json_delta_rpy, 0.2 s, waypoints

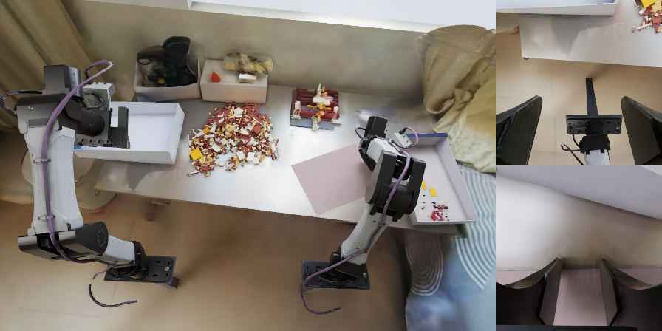R 408 -499 19, 25 -62 -74, -93 -36 -2, 43. L 275 349 304, 47 0 -88, -3 -100 -1, 87. Camera -122 -21 932, 48 0 -88, 3 -100 2

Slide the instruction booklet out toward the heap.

{"right": {"position": {"x": -38.4, "y": 53.0, "z": -12.9}, "rotation": {"roll": 7.1, "pitch": 4.8, "yaw": -0.2}}, "left": {"position": {"x": -0.1, "y": 0.0, "z": 0.1}}}
